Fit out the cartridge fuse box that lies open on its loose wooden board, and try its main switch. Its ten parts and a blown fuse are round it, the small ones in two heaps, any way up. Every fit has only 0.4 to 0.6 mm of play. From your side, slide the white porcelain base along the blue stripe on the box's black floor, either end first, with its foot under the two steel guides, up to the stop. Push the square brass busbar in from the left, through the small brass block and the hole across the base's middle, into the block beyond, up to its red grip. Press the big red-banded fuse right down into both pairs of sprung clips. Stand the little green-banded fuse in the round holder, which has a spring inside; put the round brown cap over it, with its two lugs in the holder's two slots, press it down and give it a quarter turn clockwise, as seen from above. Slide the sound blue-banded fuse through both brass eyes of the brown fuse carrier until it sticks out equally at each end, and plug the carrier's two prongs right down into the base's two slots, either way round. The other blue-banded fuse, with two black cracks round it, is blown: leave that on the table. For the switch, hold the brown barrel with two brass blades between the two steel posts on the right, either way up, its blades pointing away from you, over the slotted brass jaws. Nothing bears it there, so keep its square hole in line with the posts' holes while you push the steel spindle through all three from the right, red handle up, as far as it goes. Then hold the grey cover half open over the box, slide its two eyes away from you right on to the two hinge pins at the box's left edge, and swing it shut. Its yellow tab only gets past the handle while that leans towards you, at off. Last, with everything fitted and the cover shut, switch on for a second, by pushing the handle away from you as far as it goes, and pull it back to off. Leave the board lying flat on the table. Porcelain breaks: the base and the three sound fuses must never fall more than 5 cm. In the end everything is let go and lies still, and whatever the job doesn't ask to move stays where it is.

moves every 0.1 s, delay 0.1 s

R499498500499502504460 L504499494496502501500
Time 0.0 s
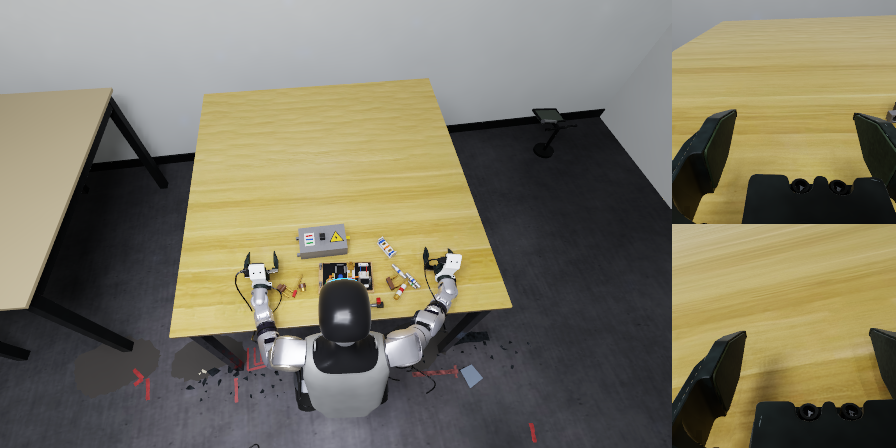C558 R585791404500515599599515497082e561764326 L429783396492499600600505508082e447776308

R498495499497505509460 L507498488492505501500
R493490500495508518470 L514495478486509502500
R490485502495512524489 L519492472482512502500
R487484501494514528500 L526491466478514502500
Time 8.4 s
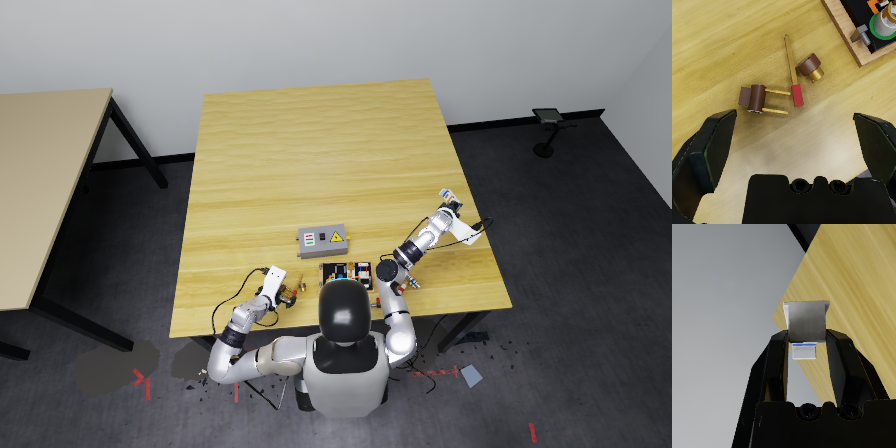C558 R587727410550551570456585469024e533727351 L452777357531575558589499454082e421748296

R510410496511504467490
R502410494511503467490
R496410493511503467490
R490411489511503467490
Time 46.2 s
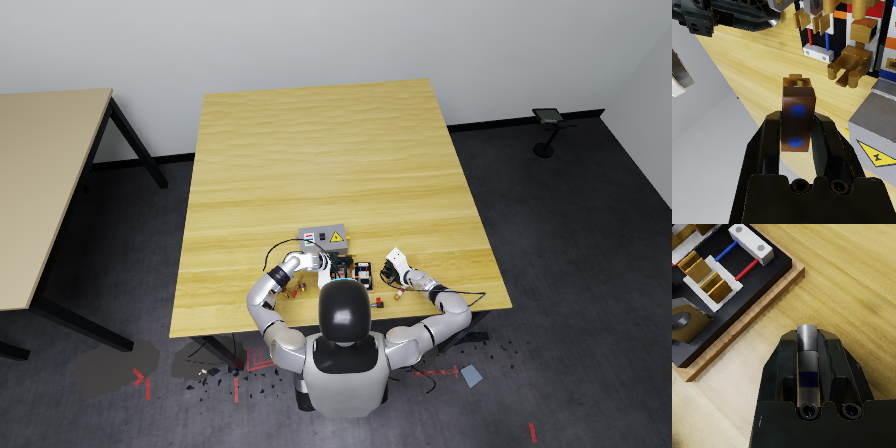C558 R535796384446566552570502571012e575738327 L506770382569565533428565524019e441744340

R499493505504500501490
R501496503
R500497503
R500498502
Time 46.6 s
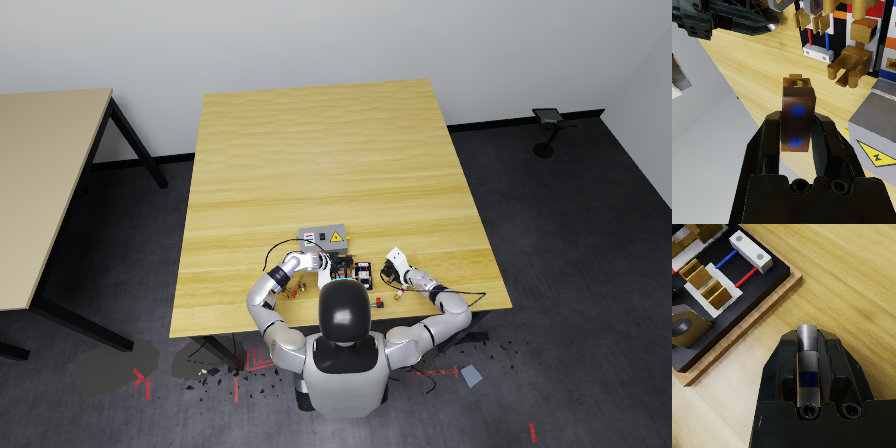C558 R535795385445564554570501571012e575738327 L506770382569565533428565524019e441744340

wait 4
R500503500
R500506500
R501509500
R501512499
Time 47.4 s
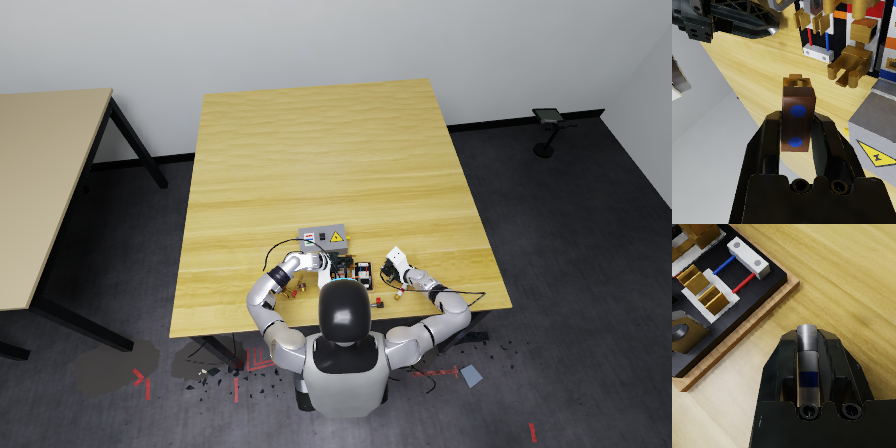C558 R535795386445563555570500571012e575739327 L506770382569565533428565524019e441744340

R501511498
R500510497
R500508497
R500506497
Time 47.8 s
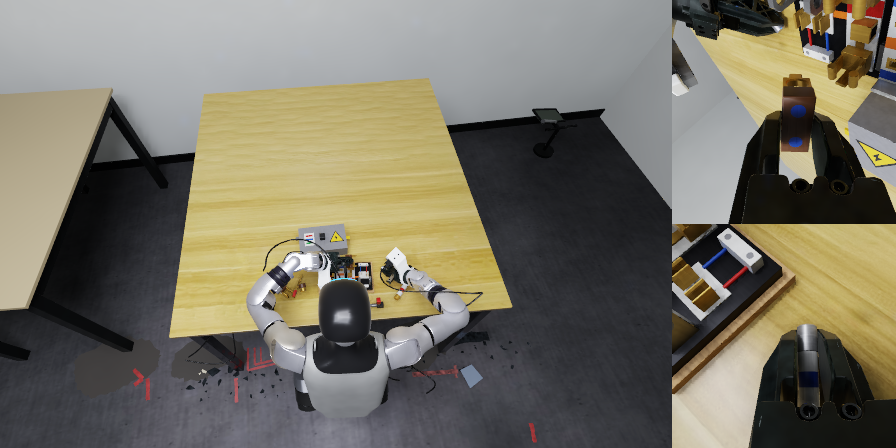C558 R535797386445563555571499571012e574740328 L506770382569565533428565524019e441744340

R501505496498500499515
R500505496498500500515
R500505496498500500511
R500505496
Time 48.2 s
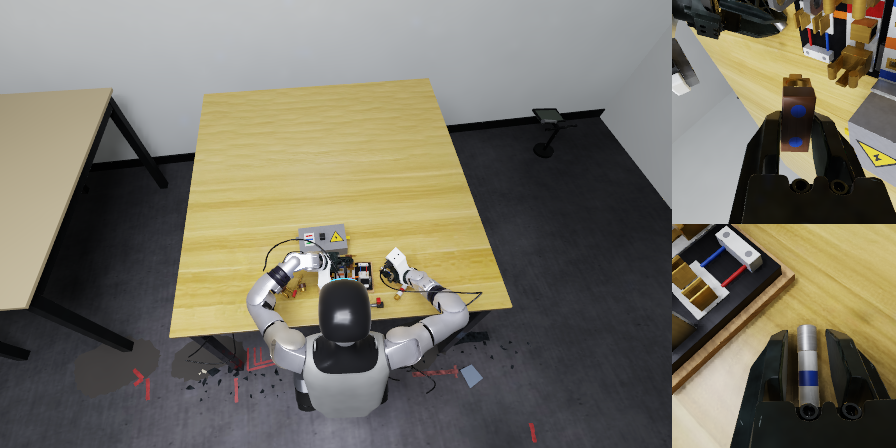C558 R535797386445563555571499571025e574741328 L506770382569565533428565524019e441744340

R500504497
R500503498
hold
R501495497
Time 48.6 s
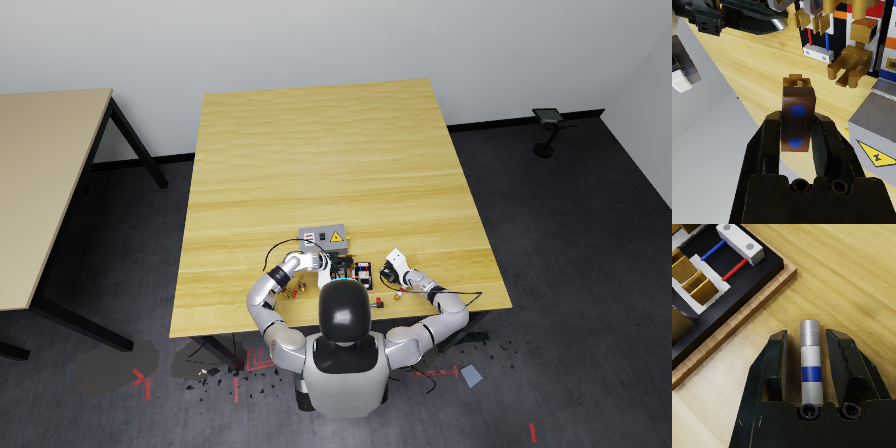C558 R535798386445563555571500571026e574741328 L506770382569565533428565524019e441744340

R503490495
R504484493
R503479494
R505482493498499499500
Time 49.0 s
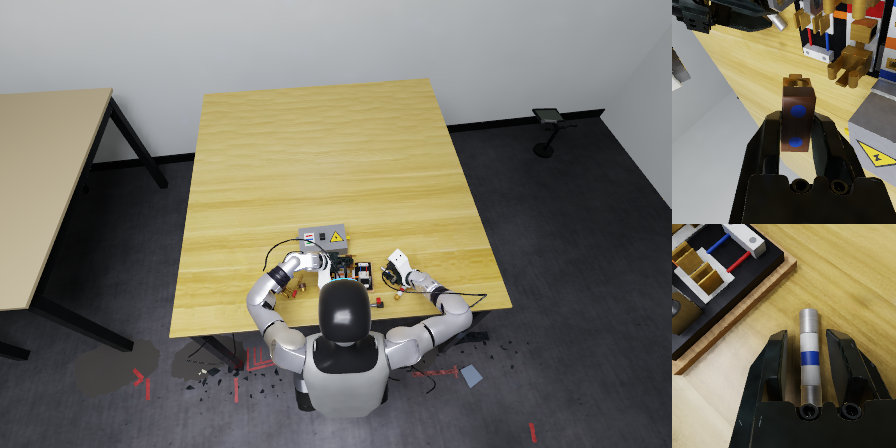C558 R538796384446565554571500571026e576738326 L506770382569565533428565524019e441744340

R507488492496499496500
R512493487492500492500
R515494484490500490500
R514496484490500491500
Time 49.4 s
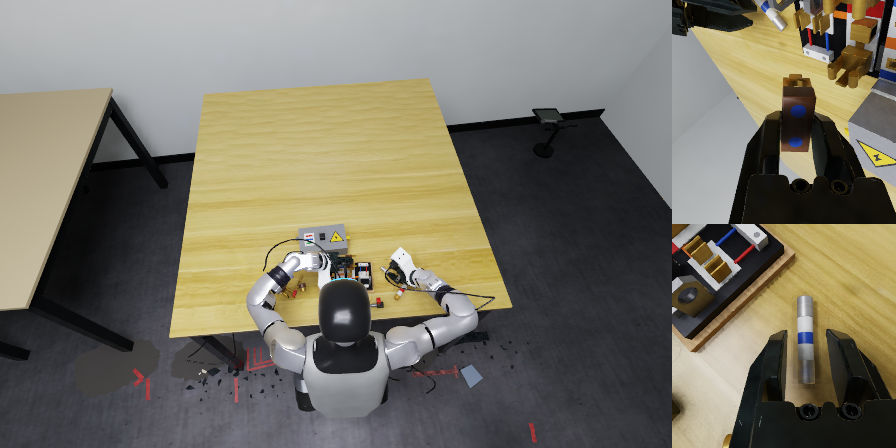C558 R541791381451571550570498571026e577733323 L506770382569565533428565524019e441744340

R511498485491500493500
R510499487492500494500
R508498490494500495500
R508498492495500495500
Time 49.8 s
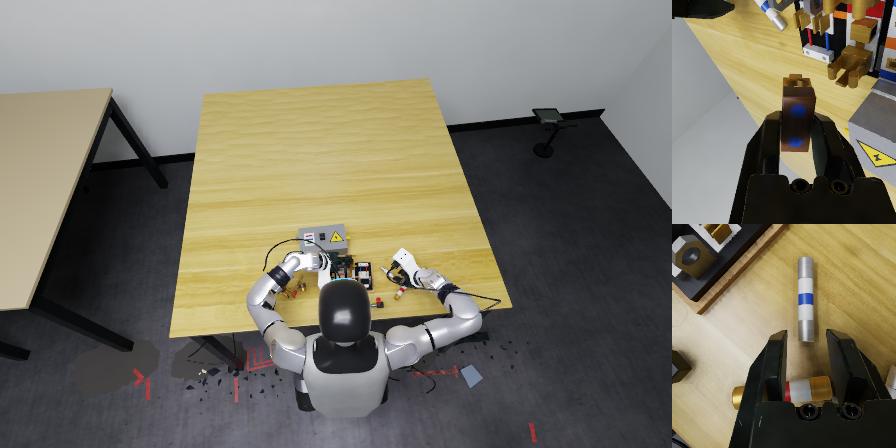C558 R546790376458580543570499571026e578728321 L506770382569565533428565524019e441744340

R507498493496500496500
R507498493496500496500
R507498494497500496500
R507498495497500496500
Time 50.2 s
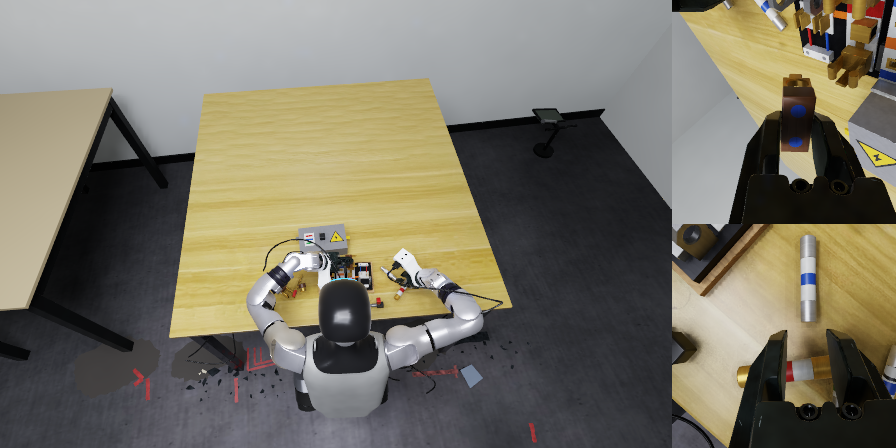C558 R548790373461584538570500571026e578727321 L506770382569565533428565524019e441744340

R505498497498500497500
R503499499
R502499500
R501498501
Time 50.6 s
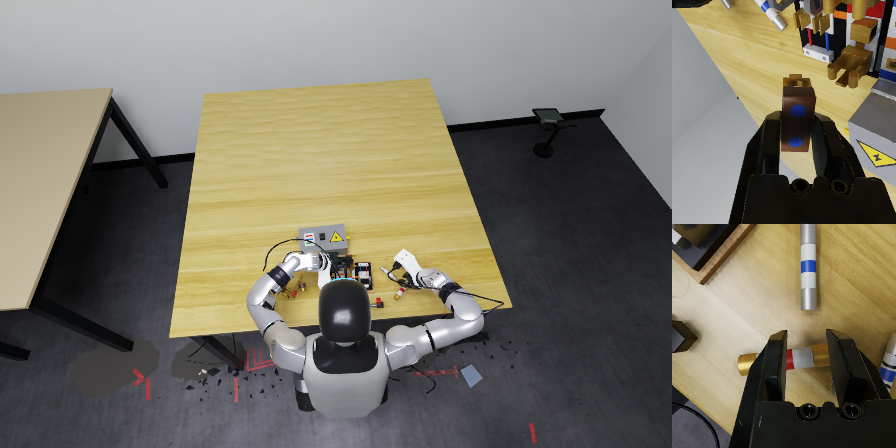C558 R549790372463586536570500571026e578726320 L506770382569565533428565524019e441744340

R501498501
R501498501
hold
hold
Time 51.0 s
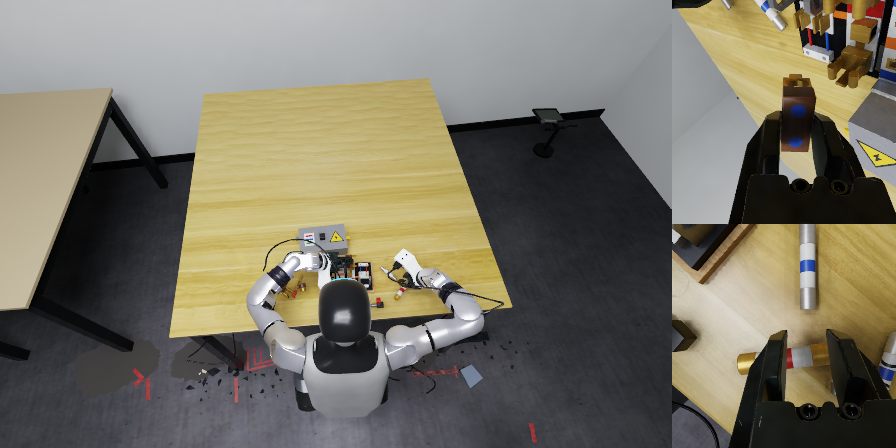C558 R549789372464586536570500571026e578726321 L506770382569565533428565524019e441744340

hold
R497507505
R494512508
R495515510500502500500
R500510506
R500510504
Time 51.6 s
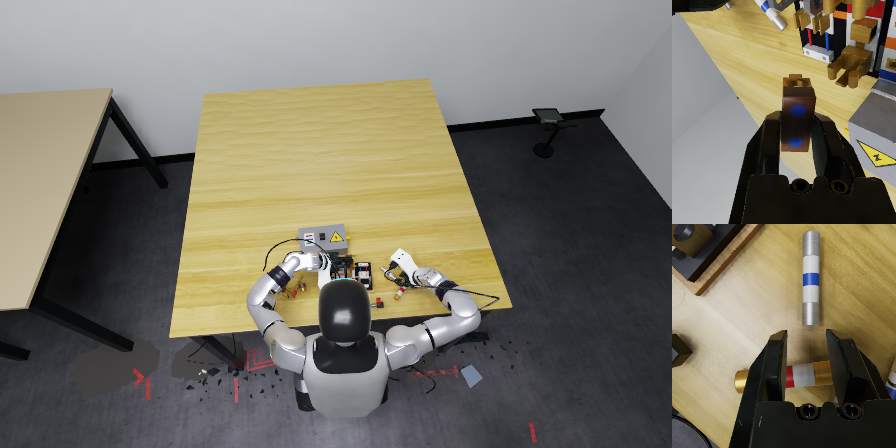C558 R547792374463586536569500572026e577728323 L506770382569565533428565524019e441744340

R499510503
R498510503
R499508503
R499508503
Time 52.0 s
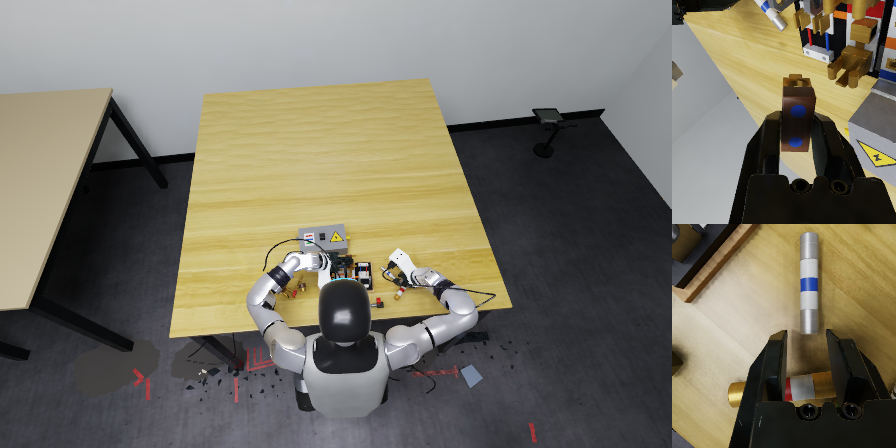C558 R546795375464586536570500571026e576730325 L506770382569565533428565524019e441744340

R498509503
R499508502
R500506502
R501505501
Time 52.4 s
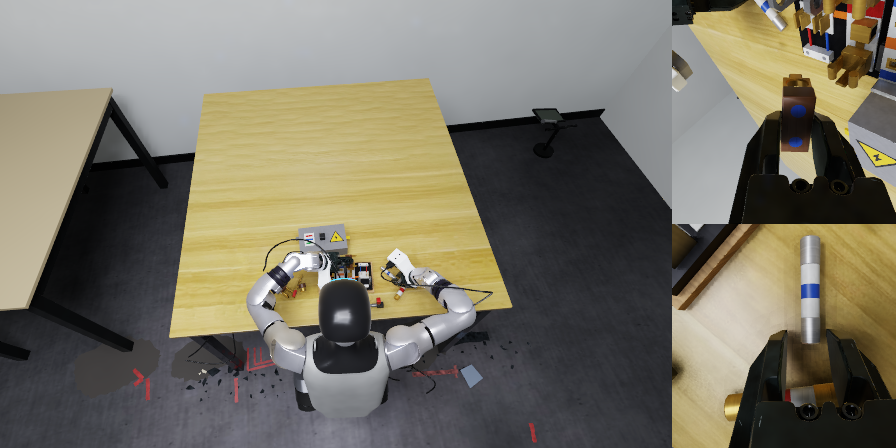C558 R545797376463586536570500571026e576732326 L506770382569565533428565524019e441744340

R500504500
R500503500
R500503500
R500503500
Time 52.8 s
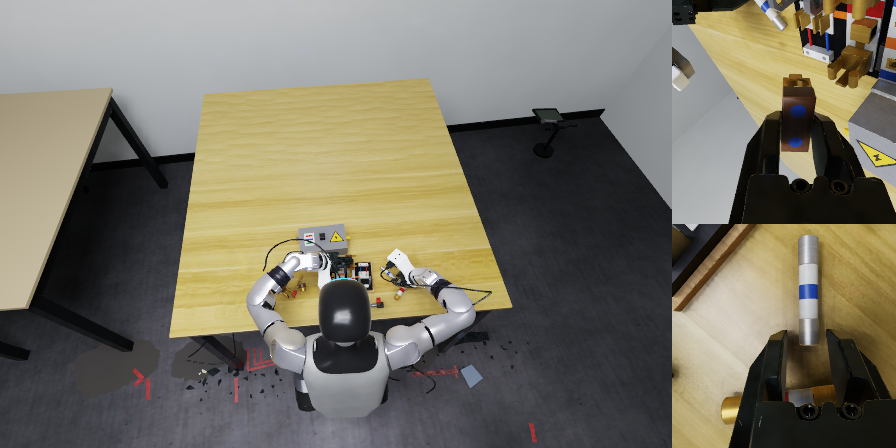C558 R545797377464586536570500571026e576732327 L506770382569565533428565524019e441744340

R501503500500500500475
R501502500500500500475
R500501500500500500488
R500501499499500500489
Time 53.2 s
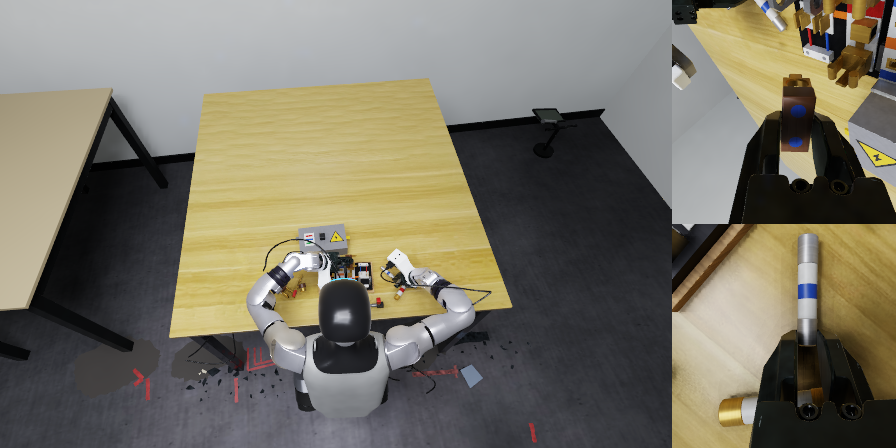C558 R545798377464586536570500571012e576732327 L506770382569565533428565524019e441744340

R500501499499500500489
R500501499499500500489
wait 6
R500494499
R499487500
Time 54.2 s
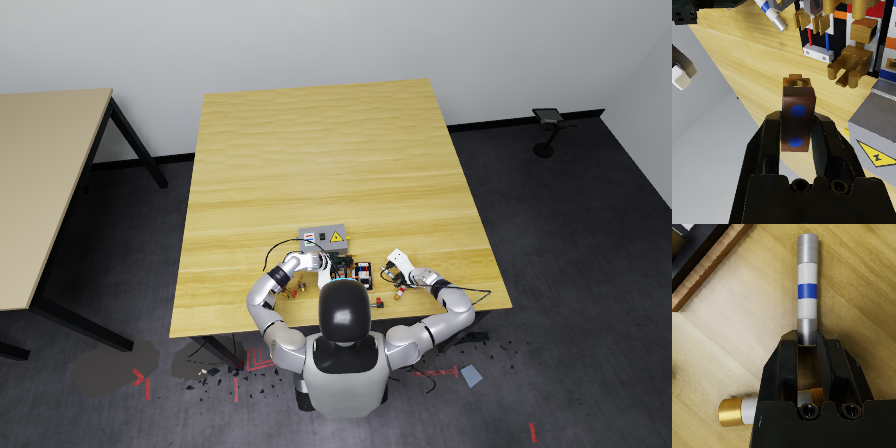C558 R545798377464586536571500571012e576732327 L506770382569565533428565524019e441744340

R498477499501501502490
R493468499502502505490
R479458489505508512490
R465453480507513518490
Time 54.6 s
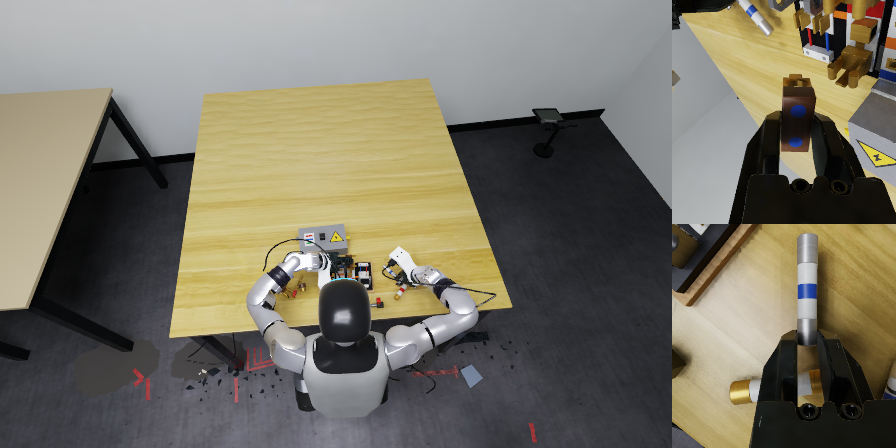C558 R546791375465586537573501568012e577728324 L506770382569565533428565524019e441744340

R447461468508517525490
R434472461509519529490
R431485462510522531490
R433492466510524531490
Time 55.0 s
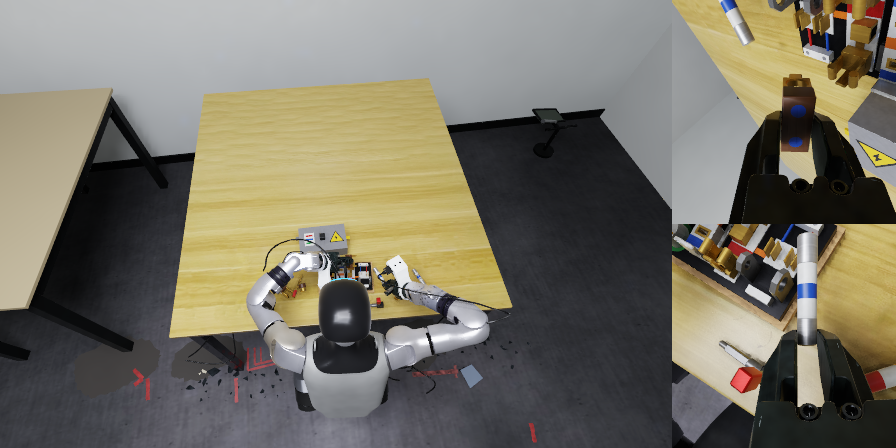C558 R531782364455573552584515552012e579725315 L506770382569565533428565524019e441744340

R443496479510523528490
R455496491510521524490
R476497507509516516490
R489498516507512511490
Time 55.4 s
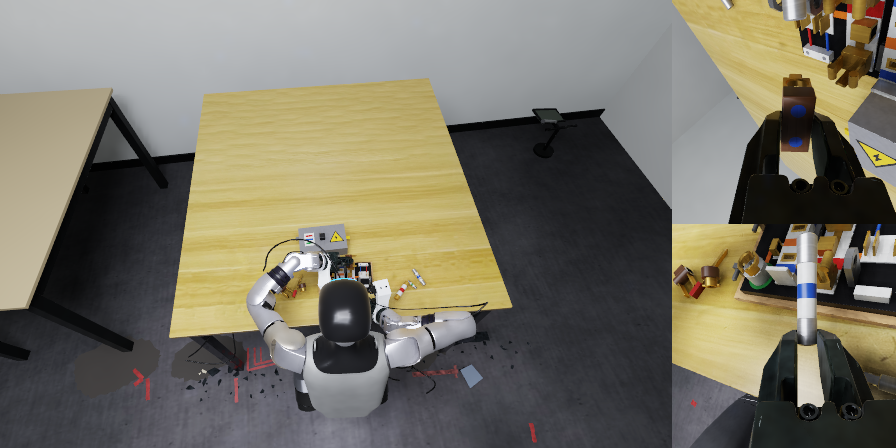C558 R510784355450553568586539532012e577743321 L506770382569565533428565524019e441744340

R499495521505507505490
R499491519503504503490
R500491512
R499494504
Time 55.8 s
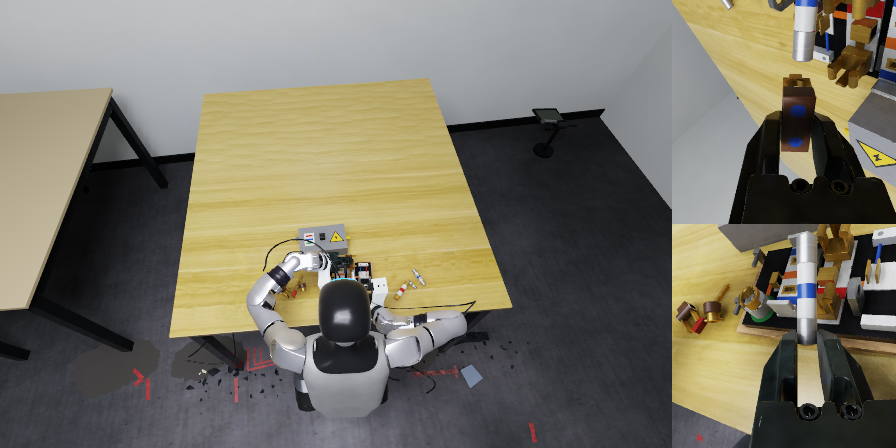C558 R508783361453547575587542527012e574749323 L506770382569565533428565524019e441744340

R499496500
R499496500
R499495500
R499495500
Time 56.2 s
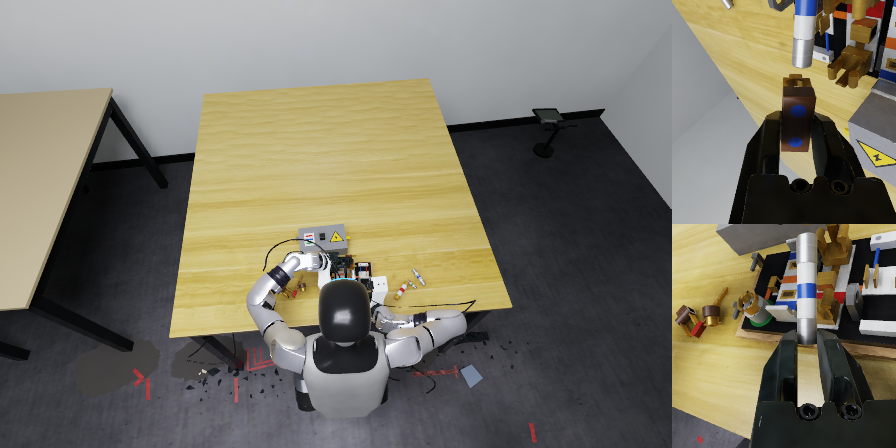C558 R509783362454547575587542527012e574749324 L506770382569565533428565524019e441744340

R499496499
R498496499
R499498500
hold
hold
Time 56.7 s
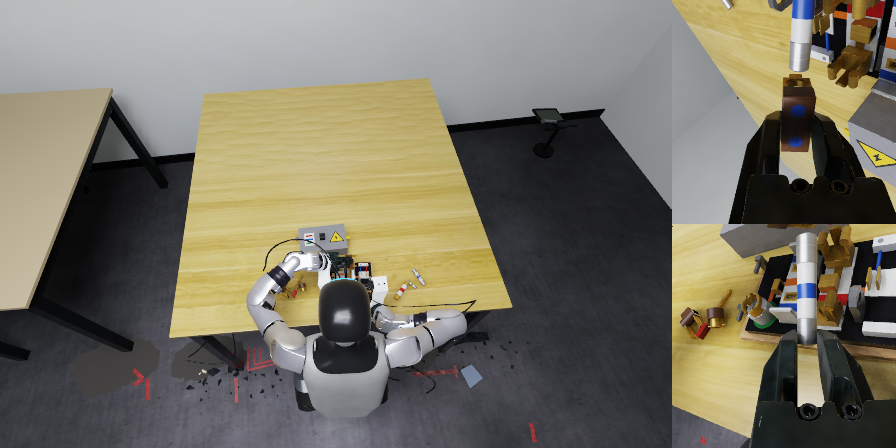C558 R508782362453547575586543527012e574748325 L506770382569565533428565524019e441744340

hold
Re497491512
Re492483524
R502504498e487480530
R504507496497501500490
R504506497
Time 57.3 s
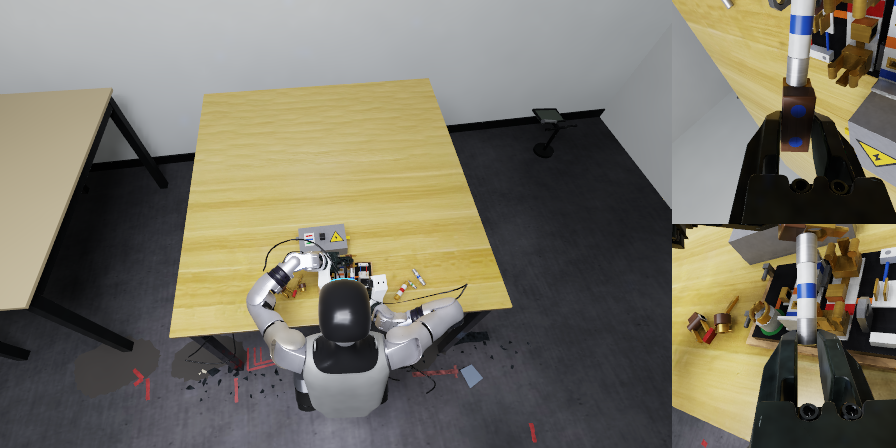C558 R507781362452545575585544528012e571744331 L506770382569565533428565524019e441744340

R504503500
R501498503
R500498502
hold
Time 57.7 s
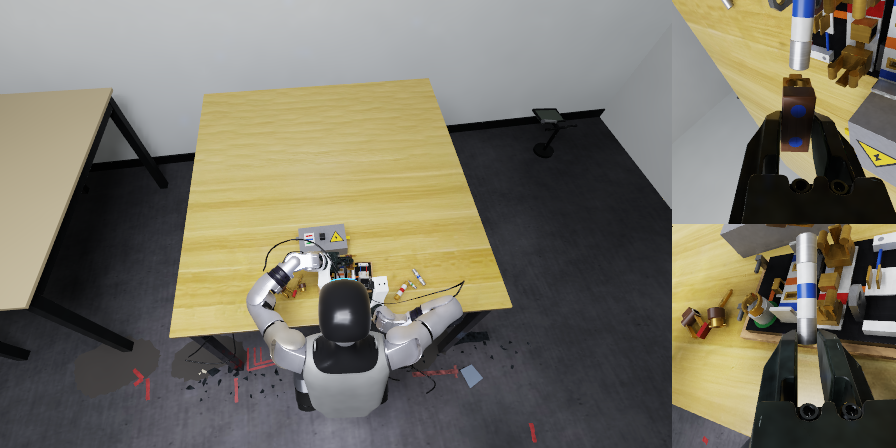C558 R508782362453546575586544527012e571744332 L506770382569565533428565524019e441744340

hold
hold
hold
hold
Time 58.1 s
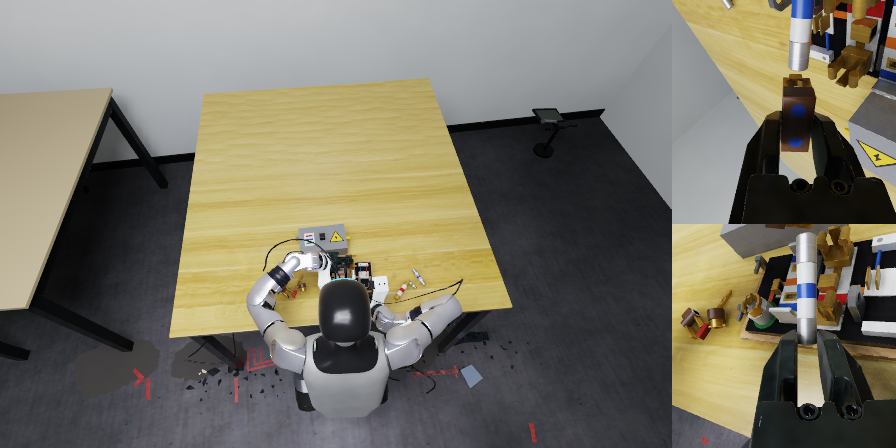C558 R508782362453547575586544527012e570743332 L506770382569565533428565524019e441744340

R499498501
R499497503
R499497503499500501490
R499498503
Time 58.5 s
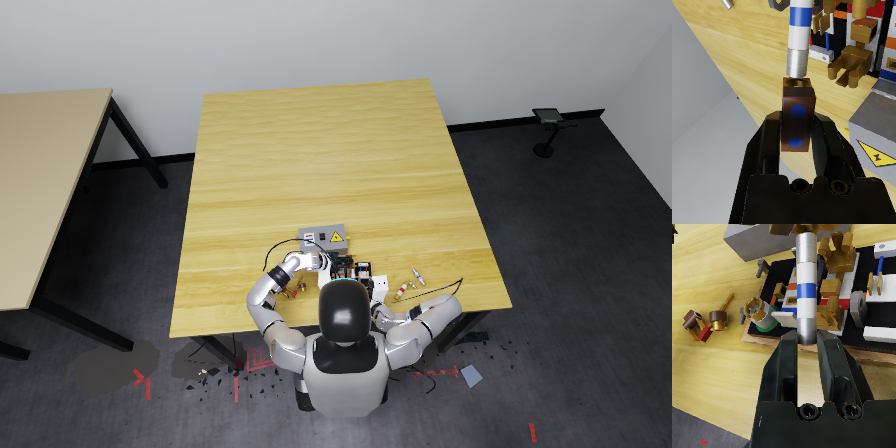C558 R508781363453546575586544527012e570743333 L506770382569565533428565524019e441744340

R499498502
R499497503
R499498503
R500498504
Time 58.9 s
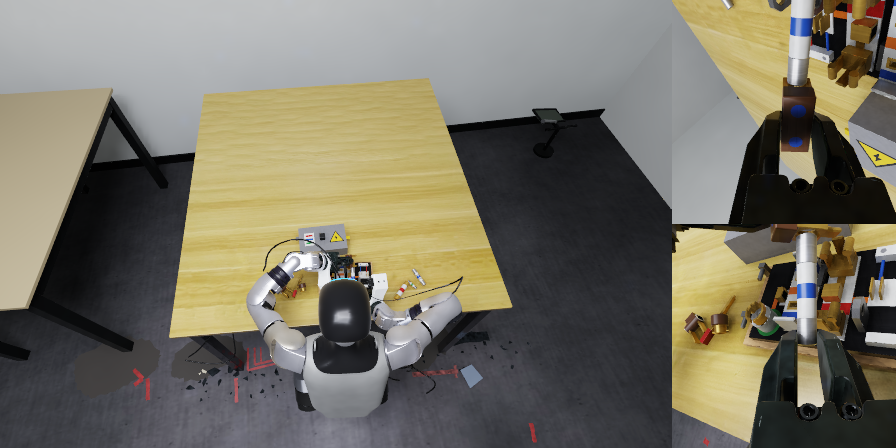C558 R508781364452546575585544527012e570742333 L506770382569565533428565524019e441744340

R500498503
R500497504
R500497504
R500497504
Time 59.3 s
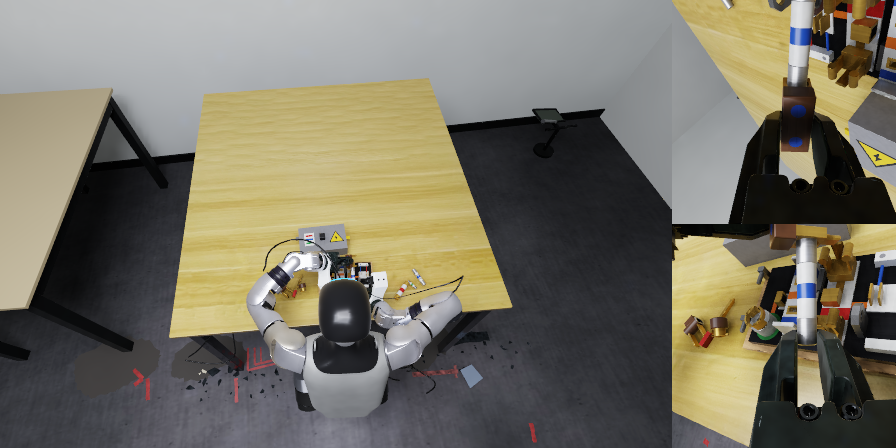C558 R508780365453546575586544527012e570741334 L506770382569565533428565524019e441744340

R499498503
R499498502
hold
hold
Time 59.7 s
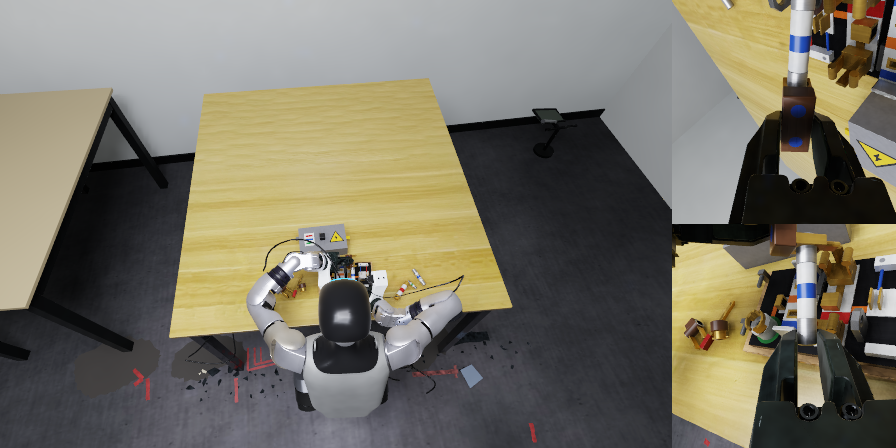C558 R508780366453547575586544527012e570740334 L506770382569565533428565524019e441744340

hold
R500498503
R500496506
R500495509
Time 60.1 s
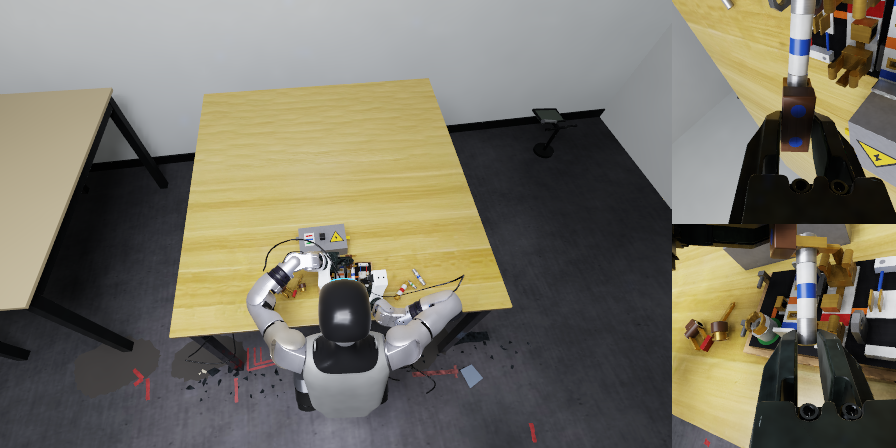C558 R508780366453547575586544526012e570740334 L506770382569565533428565524019e441744340

R499495510
R499495510
R499495510
R500496507
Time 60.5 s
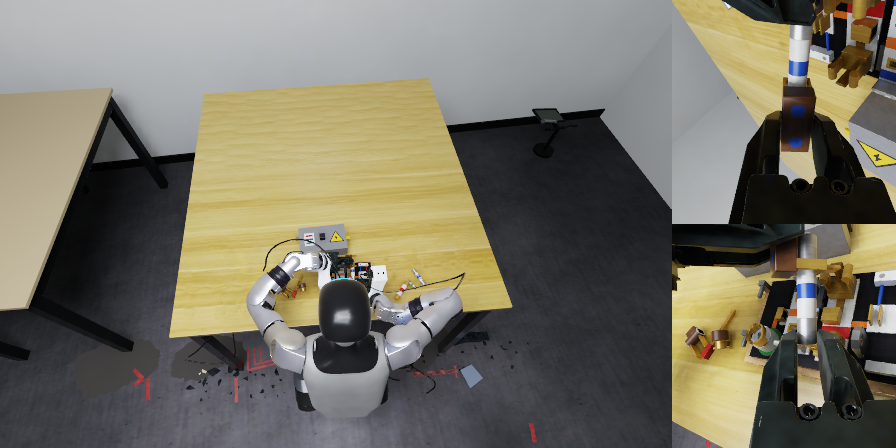C558 R507778369453547574586545526012e569738335 L506770382569565533428565524019e441744340

R500496506
R500497506
R500496507
R500496507
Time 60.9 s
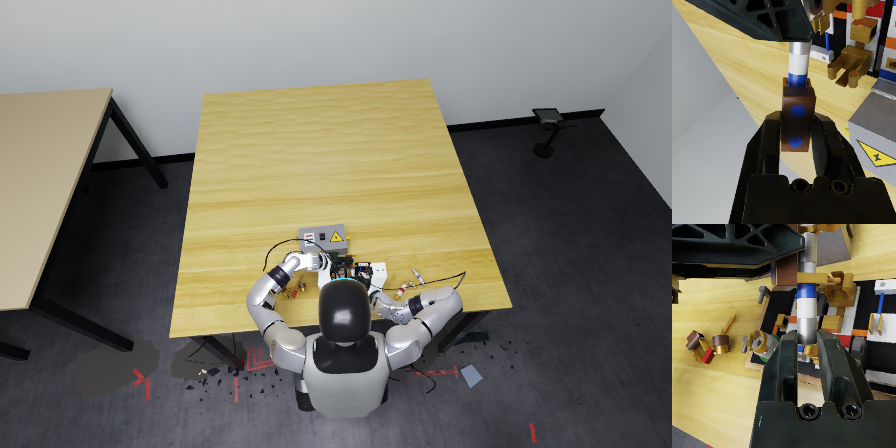C558 R507777371453547574585545526012e569736335 L506770382569565533428565524019e441744340

R500496506
R500496507
R500497505
R500497505
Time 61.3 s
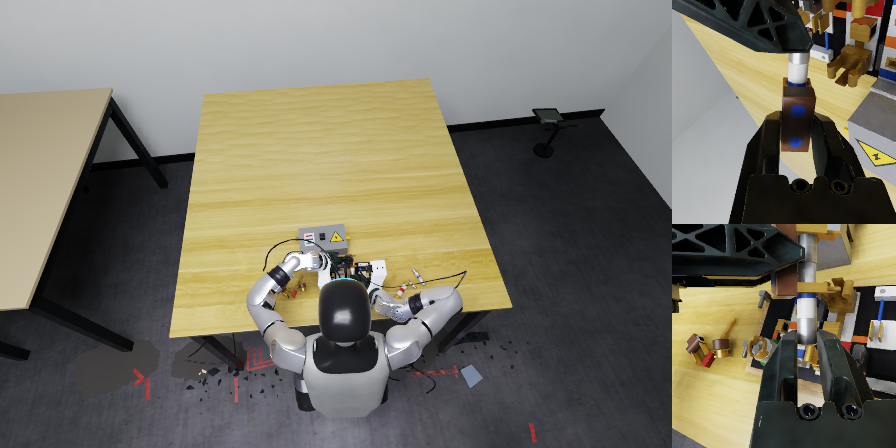C558 R507777372452548574585545526012e569735335 L505770382569565533428565523019e441744340

R501497504
R501497504
R501497503
R501497503
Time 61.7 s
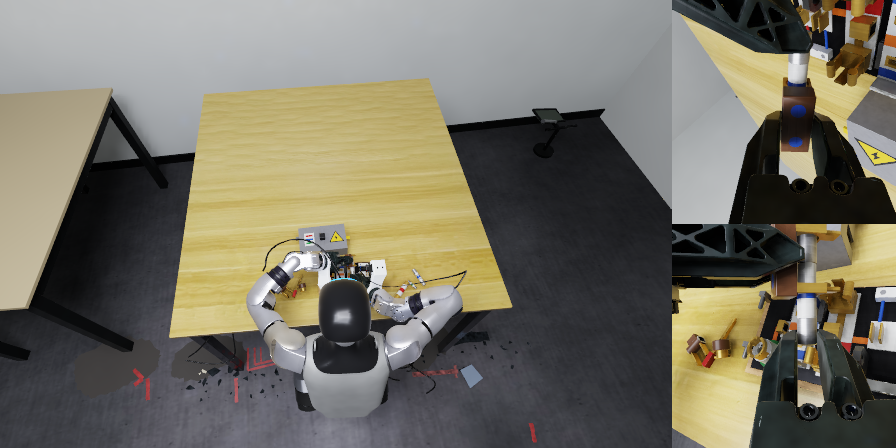C558 R507777372452548574585545526012e569735336 L505770383569565533428565523019e441744340

R500497503
R500498501
hold
hold
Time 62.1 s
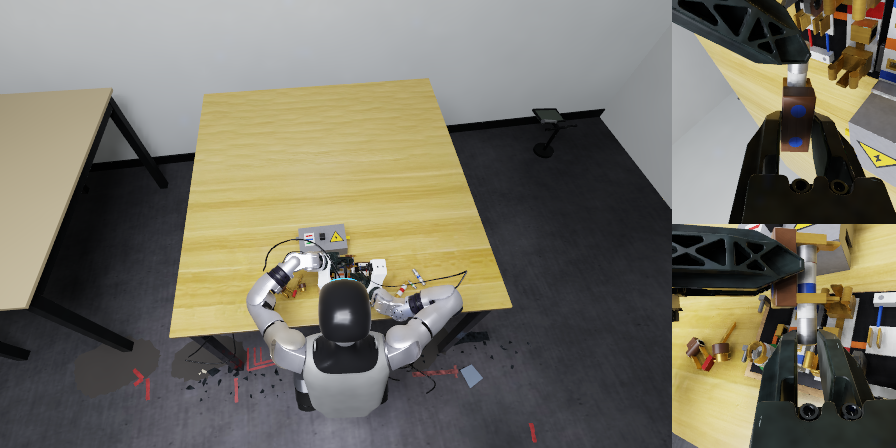C558 R507776373453547575586545526012e569735336 L506770382569564532428565524019e441744340

hold
R500499501
R500499502
R500498504
R500498505
R500498505
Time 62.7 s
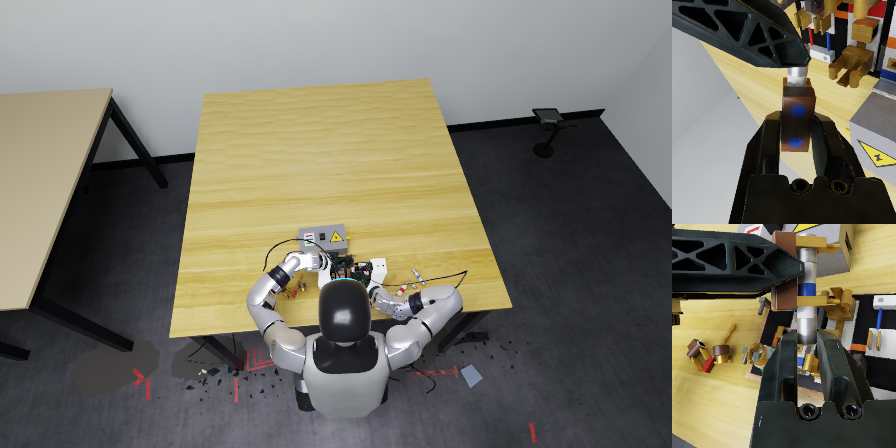C558 R507776373453547574585545526012e569735336 L506770382569564533428565524019e441744340

R500498505
R500498505
R500497505501501500490
R500498503e501504498
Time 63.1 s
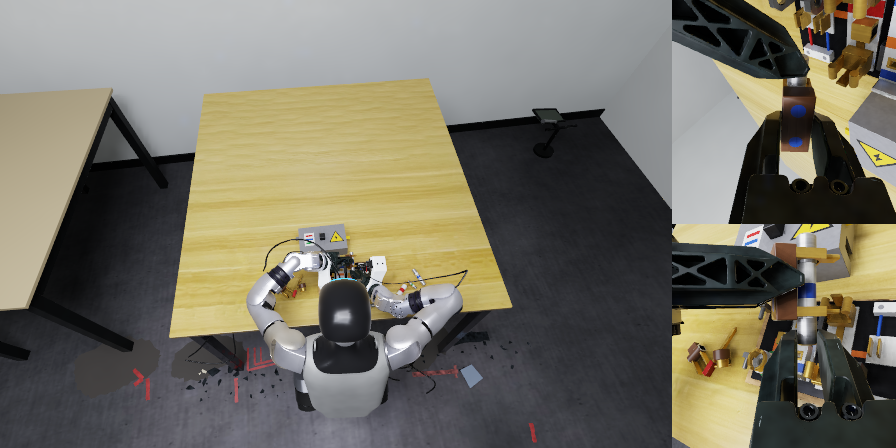C558 R507775375453547574585545526012e569734336 L506770382569564533428565524019e441744340

R500499502e502504498
hold
R500499502
hold
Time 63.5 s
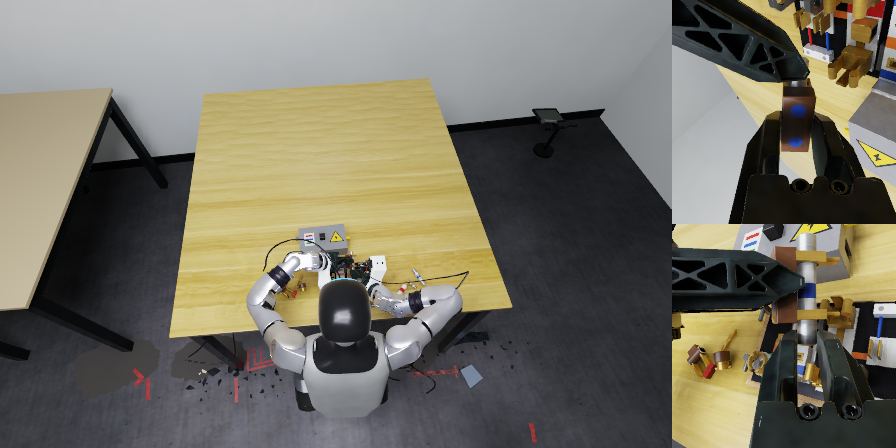C558 R507775375453547575586545525012e569735335 L506770382569565533428565524019e441744340

hold
hold
hold
hold
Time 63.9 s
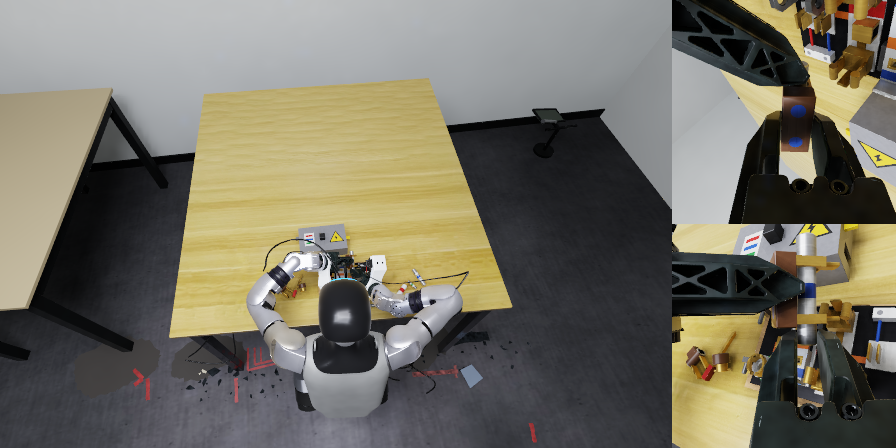C558 R507775376453546575586545526012e569735336 L506770382569564533428565524019e441744340

R499501498497502501490 L499502498498503500490
R498502496495504501490 L498503497496506500490
R496504493491508503490 L498505495492509500490
R495506491489510504490 L497508493490510500490
R494506490488511505490 L497509492488512501490
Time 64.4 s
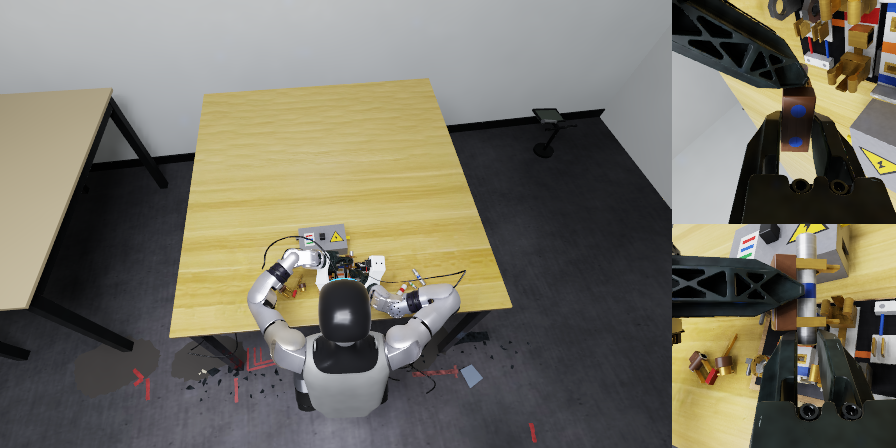C558 R506775375457549576586547518012e568736337 L505771381571566524430566526019e443743341

R495506490489510505490 L497509492489512501490
R497505492492507503490e496513501 L497508494492509501490
R496505492492506503490e496514500 L497507494492507501490
R495503493492507503490 L497506495492508502490
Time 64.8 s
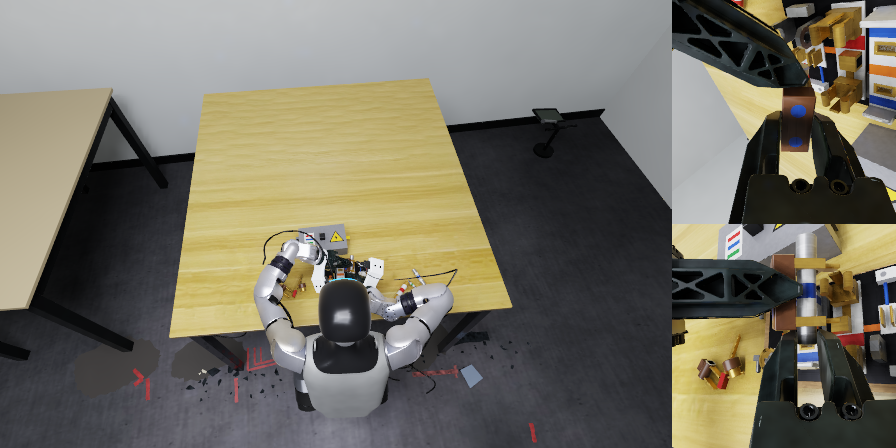C558 R505777373463556575585553502012e565740339 L505773379573568508433569527019e447740345

R496502494494506503490 L497505496493507502490
R497502494494505504490 L496505496493507502490
R496503494494505504490 L497505495494507501490
R496503494495504503490 L495506496495505503490
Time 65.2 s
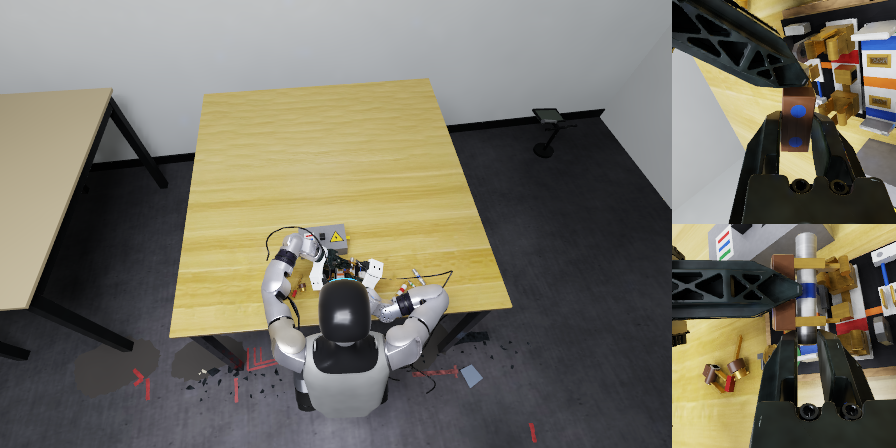C558 R504777371467560573582556491012e563744339 L504774378572569496434570528019e453737347

R496503495496502502490e497511498 L497505497496504502490
R499501497e500508496 L499503499
R499501498 L499502500
R499500499
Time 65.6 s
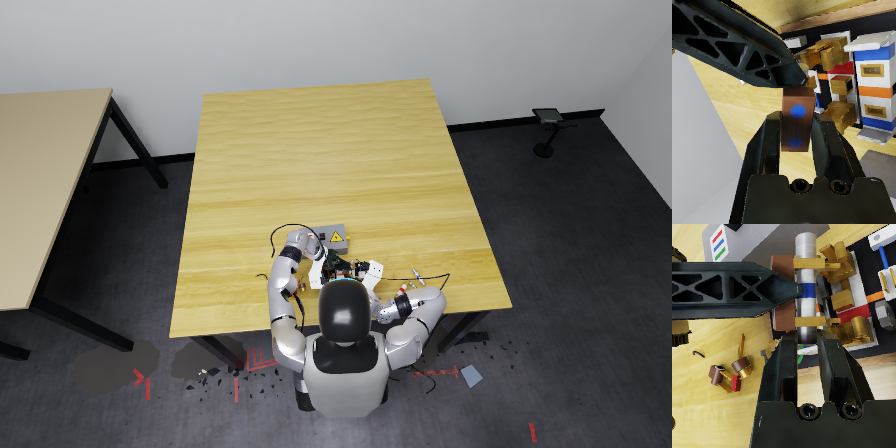C558 R503778370468562572580558486012e562747339 L504775377571569490435571528019e458734349

R499500498
R499501498
hold
hold
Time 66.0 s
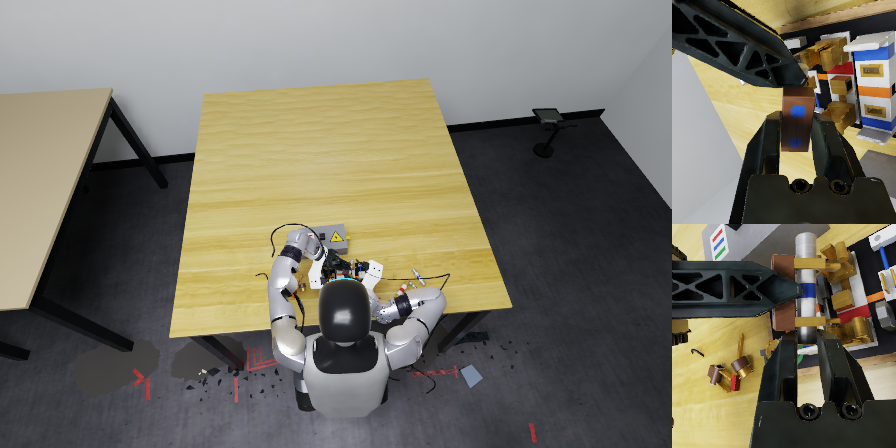C558 R503778370469562572581557486012e562747339 L504775377571570489435571528019e458734349

hold
hold
R500500498
hold
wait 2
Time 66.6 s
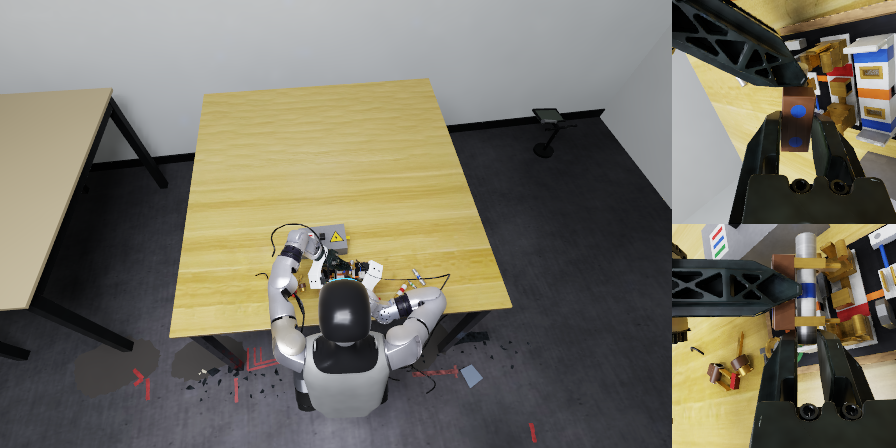C558 R503778370468562572581557486012e562747339 L504775377571570489435571528019e458734349

hold
R500500499
R499500498
hold
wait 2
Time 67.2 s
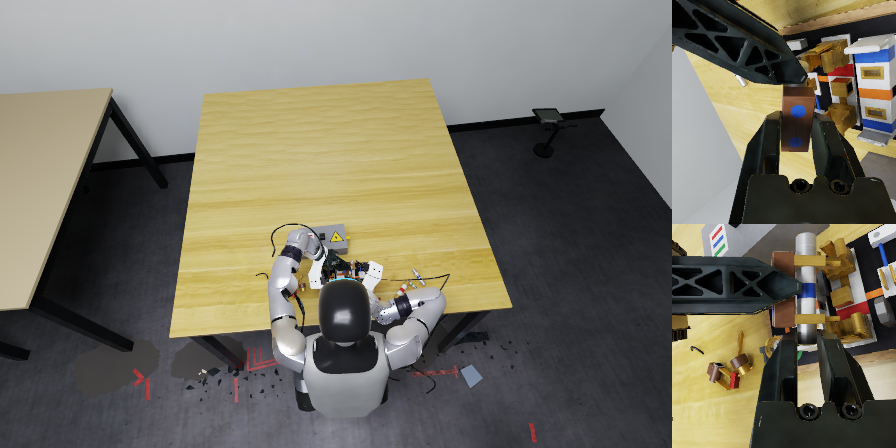C558 R503778369469562572581557486012e562747339 L504775377571570489435571528019e458734349

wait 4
R500500501
hold
hold
hold
R500500501500500500515
R500500501500500500515
R501500501500500500511
R503501501 L502498498
